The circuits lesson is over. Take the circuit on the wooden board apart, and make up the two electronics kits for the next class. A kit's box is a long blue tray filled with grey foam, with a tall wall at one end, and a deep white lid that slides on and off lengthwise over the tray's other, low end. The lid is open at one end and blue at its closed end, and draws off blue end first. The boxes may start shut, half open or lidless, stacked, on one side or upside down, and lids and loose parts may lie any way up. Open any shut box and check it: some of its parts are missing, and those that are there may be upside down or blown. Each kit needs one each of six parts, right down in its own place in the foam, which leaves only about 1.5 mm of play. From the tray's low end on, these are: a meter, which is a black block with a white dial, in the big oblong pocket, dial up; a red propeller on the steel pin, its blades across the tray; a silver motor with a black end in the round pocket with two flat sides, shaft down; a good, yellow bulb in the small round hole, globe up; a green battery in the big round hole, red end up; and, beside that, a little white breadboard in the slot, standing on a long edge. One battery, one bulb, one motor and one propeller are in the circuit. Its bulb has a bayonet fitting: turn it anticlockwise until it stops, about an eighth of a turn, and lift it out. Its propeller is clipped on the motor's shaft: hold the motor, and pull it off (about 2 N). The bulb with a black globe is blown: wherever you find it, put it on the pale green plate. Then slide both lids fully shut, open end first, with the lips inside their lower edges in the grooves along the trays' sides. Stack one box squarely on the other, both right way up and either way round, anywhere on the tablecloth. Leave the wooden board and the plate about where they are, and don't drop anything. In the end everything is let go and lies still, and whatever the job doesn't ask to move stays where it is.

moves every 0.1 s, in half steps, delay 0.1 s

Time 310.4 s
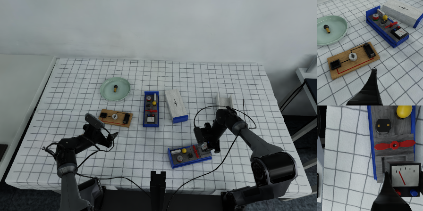C557 R560717333489598484481514597042 L454687343545564562581499442069

R497498493500494500500
R498496496
R499494498
R499494498
R499494498
R499496498
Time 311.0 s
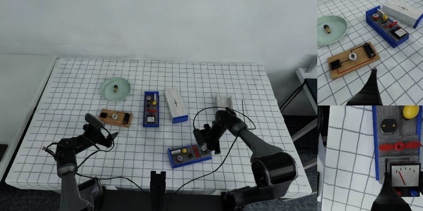C557 R560717332489598484479514597042 L454687343545564562581499442069

hold
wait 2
R502504499500498500500
R504510498500496500500
R504510498
R504516498501496502500
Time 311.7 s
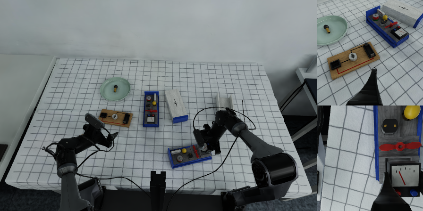C557 R560717332489598484477514596042 L454687343545564562581499442069

R504520500503496501500
R503518501
R502518504
R500520504
R500520504
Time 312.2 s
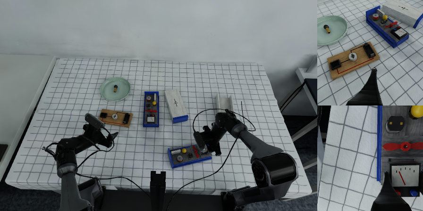C557 R560719331489598484474512596042 L454687343545564562581499442069

R499522503
R497518503
R494516505
R492512506
R491510509
